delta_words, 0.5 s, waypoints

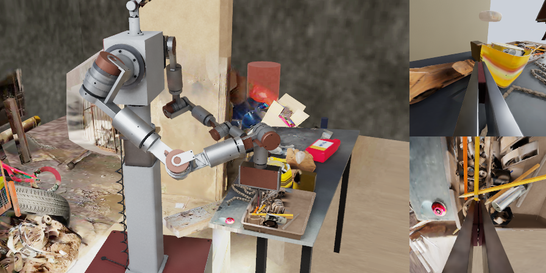R 208 820 1508, 2 100 7, 94 1 -35, 0. L 303 811 1971, 62 21 -76, -78 0 -63, 0. Base. Camera 908, 0 34 94, 100 0 0

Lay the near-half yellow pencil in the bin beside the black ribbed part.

R right 2 down 9 away 12 tipnear 3 tipleft 1 open 18 L right 0 B500500500
